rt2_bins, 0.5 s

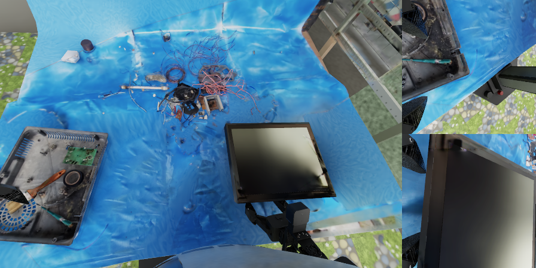R 167 -245 8, 67 5 -74, 7 -100 0, 92. L 158 480 137, -26 -45 -85, -87 49 0, 92. Camera 148 42 679, 40 -12 -91, -9 -99 9

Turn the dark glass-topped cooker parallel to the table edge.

0 141 143 128 128 128 116 0 128 128 128 128 128 128 0
